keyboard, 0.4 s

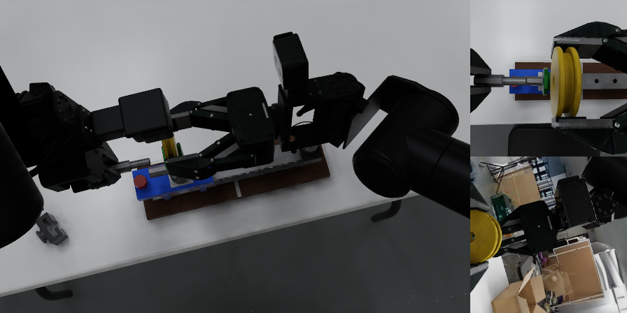R -76 606 190, -98 -1 -22, -22 27 94, 56. L -165 647 171, 17 98 4, 22 0 -98, 14. Camera 825, 0 96 28, 100 0 0

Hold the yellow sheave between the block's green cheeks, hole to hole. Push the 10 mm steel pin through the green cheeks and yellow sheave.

R> x41 L> d2 w1 x14
